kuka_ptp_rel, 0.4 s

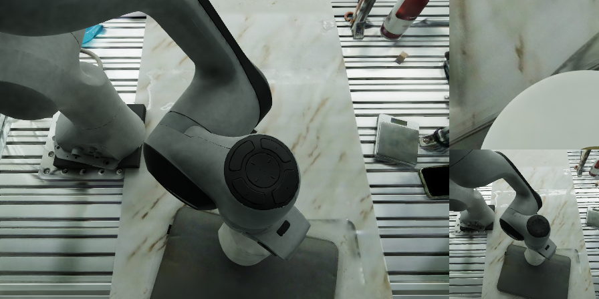R joints -1 -7 -37 -158 -5 151 -37, 308 -223 176, -1 5 -100, 75 -66 -4, 27. Camera 279 -318 709, -1 38 -92, 100 0 -1

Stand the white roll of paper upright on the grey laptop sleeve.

PTP_REL {A1 1.30, A2 7.03, A3 -5.02, A4 5.03, A5 22.99, A6 -2.57, A7 -24.17}
GRIP(0.0)
